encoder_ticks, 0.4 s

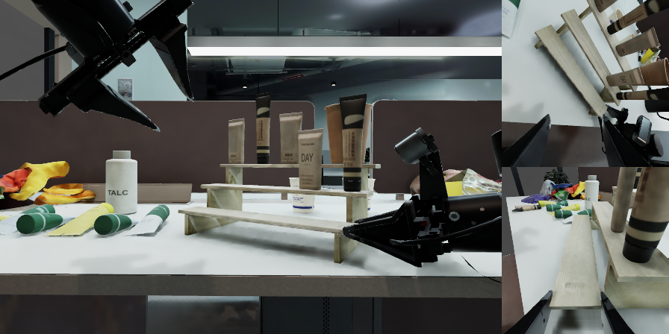R joints 8 120 18 89 -49 -10, 317 -134 39, 54 83 -17, 84 -55 -1, 49. L joints -42 64 46 -17 -10 -62, 285 93 181, 70 -41 -58, 15 -71 68, 49. Camera -38 -5 116, 100 2 0, 2 -100 0
2141,3410,2253,3064,1485,1929,49,1567,2772,2571,1854,1934,1339,49

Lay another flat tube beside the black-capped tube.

2141,3410,2253,3064,1485,1929,42,1523,2853,2584,1997,1918,1544,50
